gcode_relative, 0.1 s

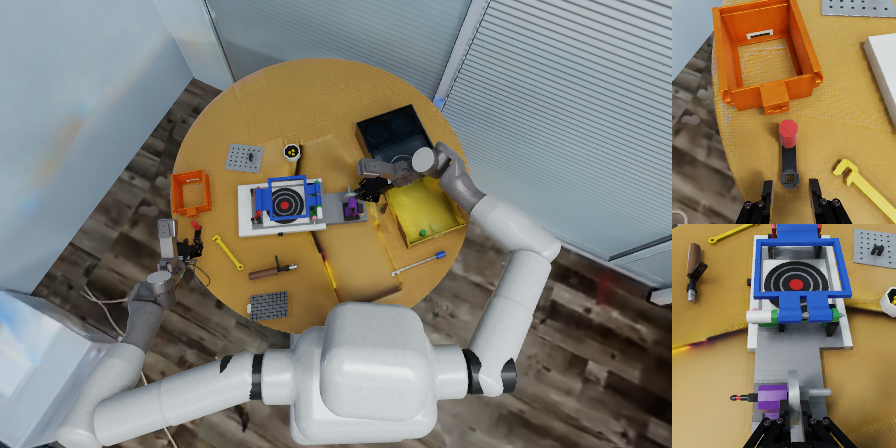R 495 -25 119, -4 70 -72, 100 6 0, 10. L 377 489 43, 69 -2 -72, -3 -100 0, 33. Camera 38 52 1227, 31 -1 -95, -2 -100 0

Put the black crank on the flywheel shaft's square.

T1 G91 G1 X0.0 Y0.0 Z0.0 A0.0 B0.0 C0.0 S0.0
T2 G91 G1 X5.0 Y0.1 Z-4.8 A0.0 B0.0 C0.0 S33.6
